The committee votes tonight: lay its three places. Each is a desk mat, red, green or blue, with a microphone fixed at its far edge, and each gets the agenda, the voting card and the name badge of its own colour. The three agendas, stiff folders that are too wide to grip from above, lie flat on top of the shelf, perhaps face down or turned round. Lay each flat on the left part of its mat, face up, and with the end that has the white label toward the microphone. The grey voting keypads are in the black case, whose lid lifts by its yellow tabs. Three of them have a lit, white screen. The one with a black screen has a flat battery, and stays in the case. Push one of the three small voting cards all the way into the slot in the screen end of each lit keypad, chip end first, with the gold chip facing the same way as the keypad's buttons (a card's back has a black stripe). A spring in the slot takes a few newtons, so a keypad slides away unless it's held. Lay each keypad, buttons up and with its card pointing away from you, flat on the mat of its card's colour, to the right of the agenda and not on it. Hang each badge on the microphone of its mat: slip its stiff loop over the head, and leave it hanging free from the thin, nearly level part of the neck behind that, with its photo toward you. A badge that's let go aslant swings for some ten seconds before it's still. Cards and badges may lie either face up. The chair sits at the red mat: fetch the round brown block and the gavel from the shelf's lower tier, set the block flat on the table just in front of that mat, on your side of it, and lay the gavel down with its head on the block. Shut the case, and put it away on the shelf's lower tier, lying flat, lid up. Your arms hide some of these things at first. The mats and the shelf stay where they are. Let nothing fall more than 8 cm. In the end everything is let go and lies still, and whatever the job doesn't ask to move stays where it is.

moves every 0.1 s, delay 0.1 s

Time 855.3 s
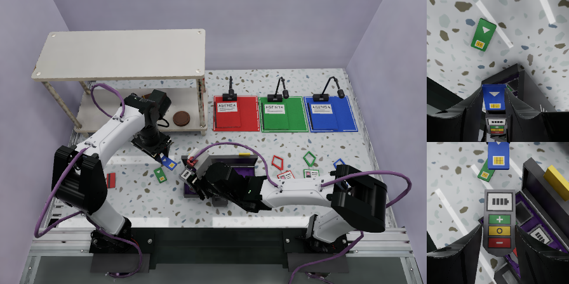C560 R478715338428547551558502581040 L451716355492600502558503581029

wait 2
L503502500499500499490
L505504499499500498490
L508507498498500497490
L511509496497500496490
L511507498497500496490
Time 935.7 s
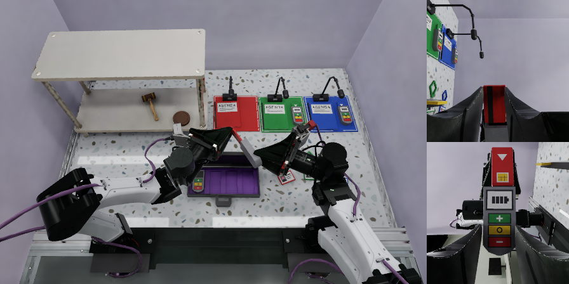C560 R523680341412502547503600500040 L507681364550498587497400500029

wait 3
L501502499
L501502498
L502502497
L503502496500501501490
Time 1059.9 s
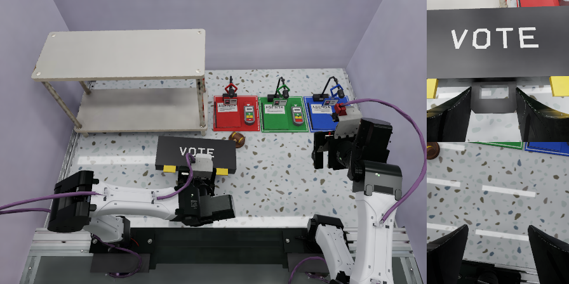C560 R576684345490567573599500513075 L477705342496536593599515499054

L466479518498497497490
L468480518498497495490
L473484517497498494490
L472485519497498492490
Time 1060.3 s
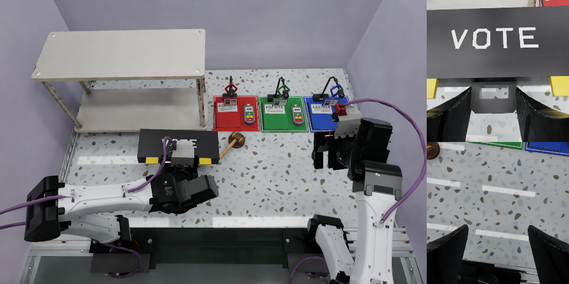C560 R576684345490567573599500513075 L464701348490540591599514505054

L473486520497498490490
L478488519498499489490
L479487523500500487490
L482488525502503486490
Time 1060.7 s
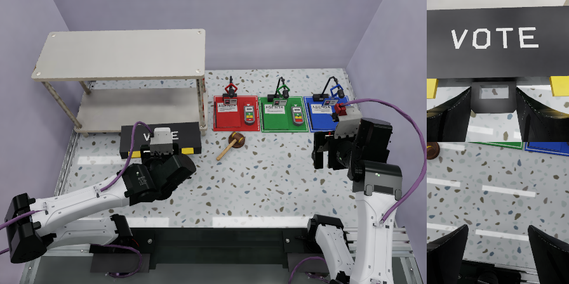C560 R576684345490567573599500513075 L451699353485545588599509511054

L486488525503504486490
L488486528506506487490
L492484532508509487490
L497484532510510488490
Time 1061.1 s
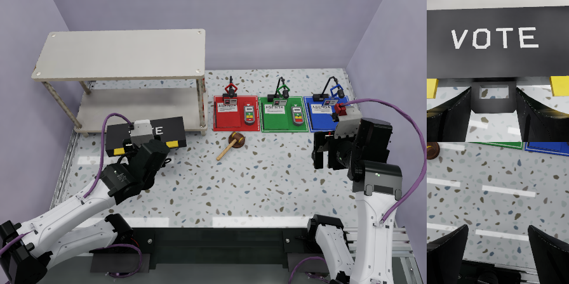C560 R576684345490567573599500513075 L439702359484549586599504516054

L496482532512512491490
L502478532515515492490
L503475532516515493490
L503472531517513493490
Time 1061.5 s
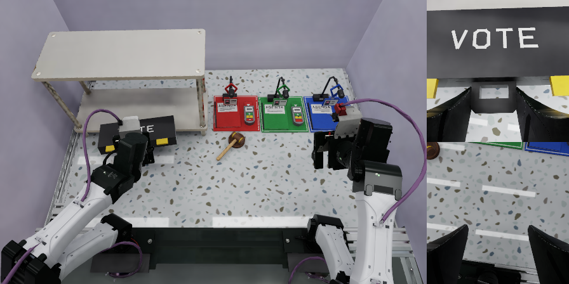C560 R576684345490567573599500513075 L430707363486551585599504515054

L511467528518513493490
L513466526519513494490
L512466525519512494490
L510466524519510495490
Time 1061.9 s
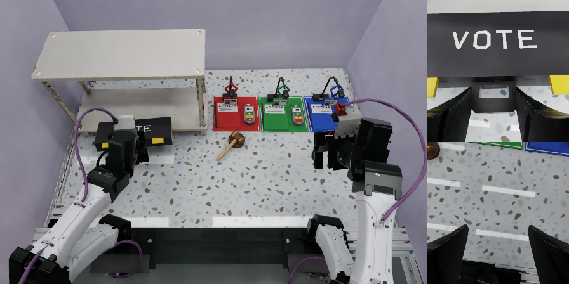C560 R576684345490567573599500513075 L428709366490551586599504509054

L508465524519509495490
L509463524519509495490
L509463524520509495490
L508463524520509496490
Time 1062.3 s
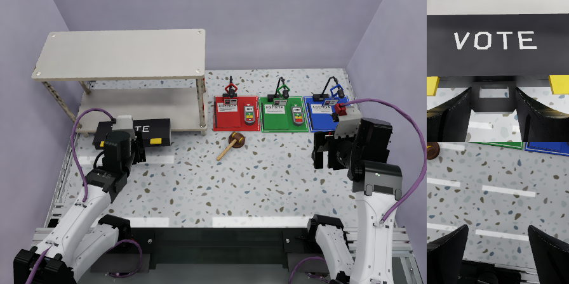C560 R576684345490567573599500513075 L425710367491550586600505508054

L511463523519509495490
L513461522519508495490
L515459521519508495490
L515459521519507495490
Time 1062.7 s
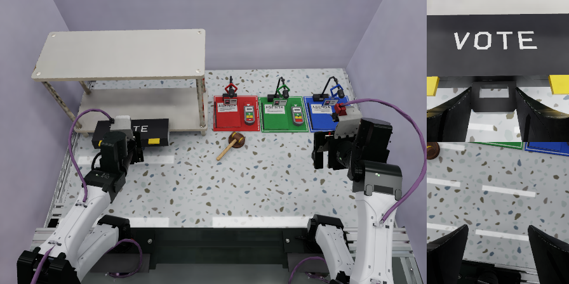C560 R576684345490567573599500513075 L424710368492550587600505506054

L515460520518507495490
L514460520518507494490
L513461519518506495490
L510464518517504495490
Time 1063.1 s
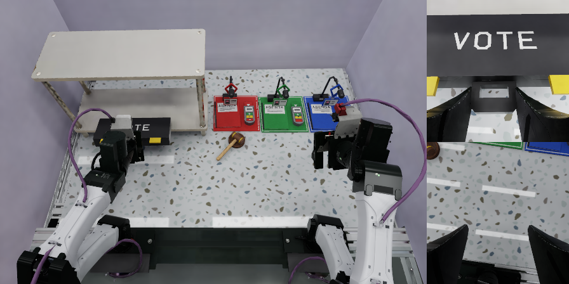C560 R576684345490567573599500513075 L426709369497547588600503502054

L506468516515502496490
L504475513511501497490
L502481510508500498490
L501485507506499499490
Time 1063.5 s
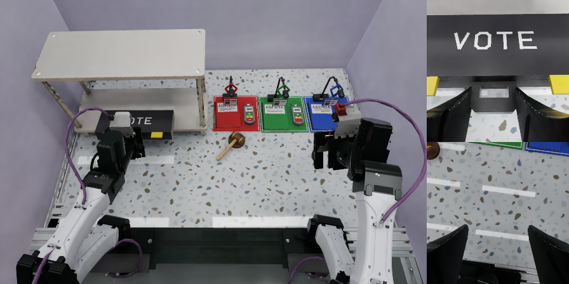C560 R576684345490567573599500513075 L428703372501539592600500499054

L500489505504499499490
L499491504503499500490
L499494502
L499497501
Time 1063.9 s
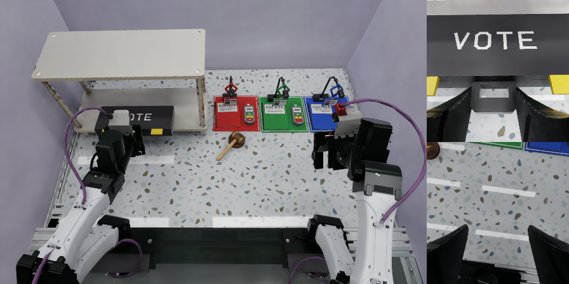C560 R576684345490567573599500513075 L428701373501535594600499499054

hold
L498502499
L499502499
L499502499
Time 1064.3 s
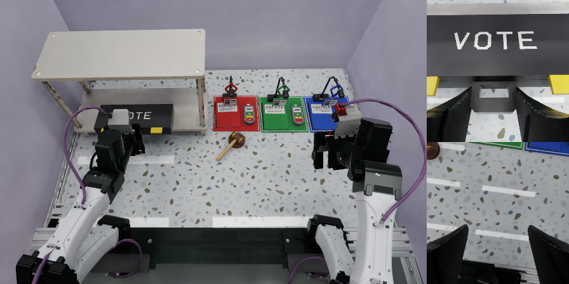C560 R576684345490567573599500513075 L428700373500535594600500500054

L499502499
L500502499
L501502499
L501502499
L500502499
L500502499
hold
L501504507
L500507514
L500510526
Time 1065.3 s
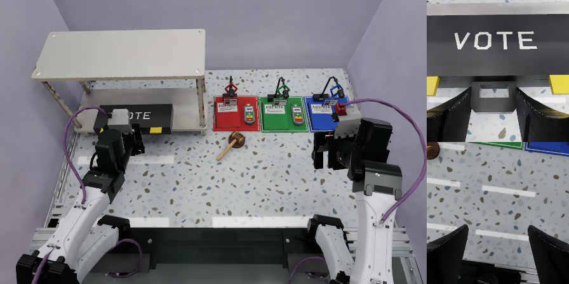C560 R576684345490567573599500513075 L428701374499536593600500501054

L500508535
L500505540504501498490
L501499543506501498490
L503495543508502498490
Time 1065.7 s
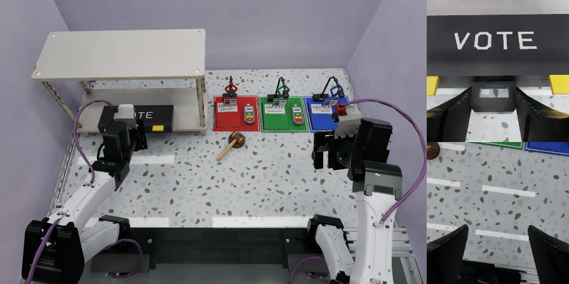C560 R576684345490567573599500513075 L427710383497542591600502502054

L503495543508502498490
L503497540508502498490
L502499538507502498490
L501501532506502498490
